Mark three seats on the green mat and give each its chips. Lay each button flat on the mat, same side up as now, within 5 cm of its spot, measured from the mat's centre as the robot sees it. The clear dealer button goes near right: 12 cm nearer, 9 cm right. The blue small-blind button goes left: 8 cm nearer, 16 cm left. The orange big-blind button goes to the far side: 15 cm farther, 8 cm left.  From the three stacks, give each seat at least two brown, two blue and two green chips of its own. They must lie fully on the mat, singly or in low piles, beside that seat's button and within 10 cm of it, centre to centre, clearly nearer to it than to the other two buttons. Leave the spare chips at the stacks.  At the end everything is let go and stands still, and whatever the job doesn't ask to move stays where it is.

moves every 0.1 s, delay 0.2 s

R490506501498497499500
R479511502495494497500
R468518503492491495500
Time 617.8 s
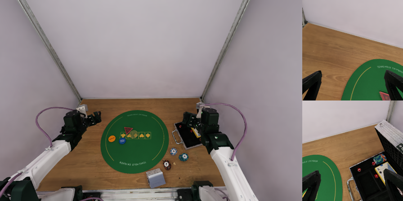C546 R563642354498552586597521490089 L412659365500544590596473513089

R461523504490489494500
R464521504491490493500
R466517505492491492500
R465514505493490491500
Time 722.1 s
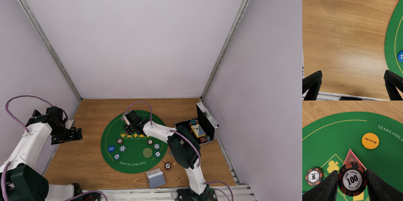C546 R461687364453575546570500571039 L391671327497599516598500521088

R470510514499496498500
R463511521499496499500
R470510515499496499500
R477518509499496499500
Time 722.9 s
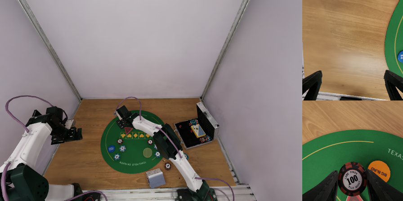C546 R448694376453576545570500572039 L391671327497599516598500521088

R486511500501495500500
R488507498501496501500
R490506496501496501500
R490506497501496501500
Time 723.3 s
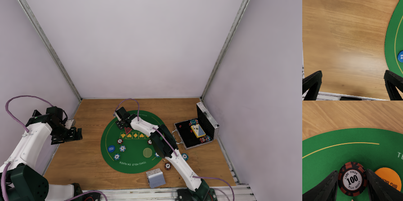C546 R445701378454577544569500572039 L391671327497599516598500521088

R490509497501496501500
R490512497501496501500
R490511497501496501500
R490507497502496502500
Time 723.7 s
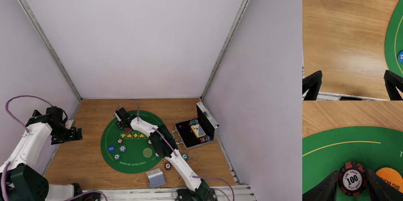C546 R445702378454577544569500572039 L391671327497599516598500521088

R491505496502496502500
R491503496501496501500
R492504495501496501500
R492503495501496501500
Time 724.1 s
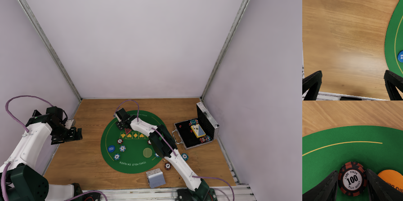C546 R445704378454577545569500572039 L391671327497599516598500521088

R492503495501496501500
R493503495500496500500
R495504495500497500500
R498504497
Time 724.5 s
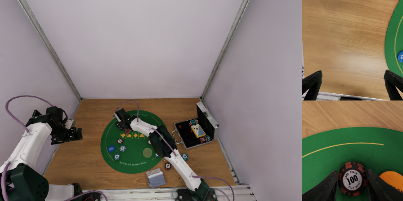C546 R443703378452576545568500573039 L391671327497599516598500521088

R499503499
hold
hold
hold
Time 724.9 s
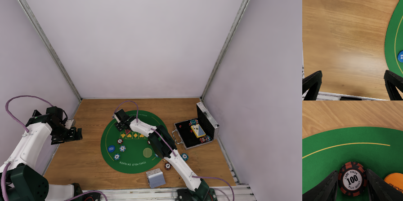C546 R442704377451576544567500575039 L391671327497599516598500521088

hold
hold
hold
R501500500499500500517
R501500500500500500517
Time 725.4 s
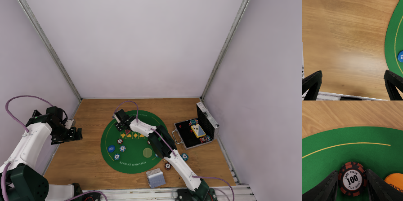C546 R442704377452576544567500575039 L391671327497599516598500521088

R501500500500500500512
hold
hold
R501498501
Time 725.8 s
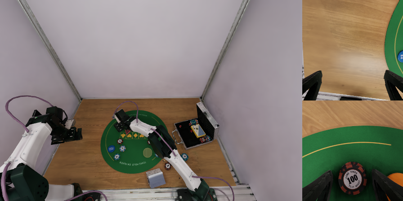C546 R443705377452576543567500575055 L391671327497599516598500521088

R501493501
R501488501
R500481501
R501475501
R500461501
R499448502
R510438496501502501500
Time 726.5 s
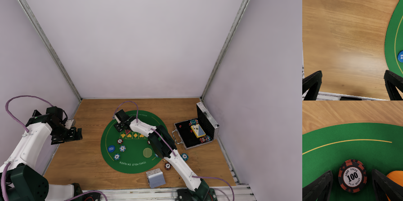C546 R443705376453577542567500575055 L391671327497599516598500521088

R522433489501503501500
R535440481500504501500
R542447479501505501500
R543458479502506502500
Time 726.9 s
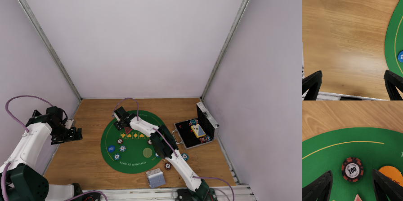C546 R446697374454579541567500575055 L391671327497599516598500521088

R531468489503505503500
R532475492503506503500
R533476493503506504500
R540478487503507503500
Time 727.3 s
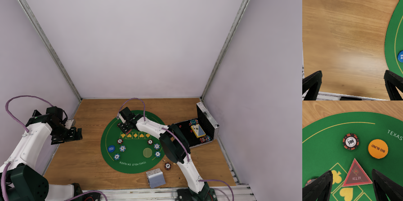C546 R457690365456581540567500574055 L391671327497599516598500521088

R531473493504506504500
R529469494505507505500
R530472493505507505500
R540479486504507504500
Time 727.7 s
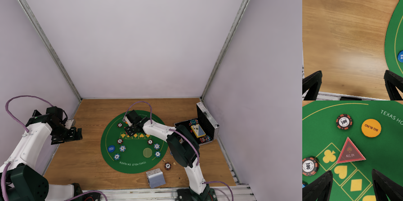C546 R468690359458582540569500572055 L391671327497599516598500521088

R533479491504507503500
R532478493504507503500
R532478493504507503500
R540484486503507502500
